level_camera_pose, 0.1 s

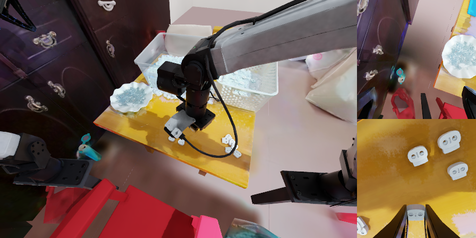R 42 378 238, 0 100 1, -69 0 73, 22. L -429 113 384, 2 89 45, 100 1 -6, 98. Camera 425, -2 81 59, 100 2 0
R510594310500600501431500573022 L393528346502589545600501494098

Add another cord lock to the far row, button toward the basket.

R503599309502600500410502544017
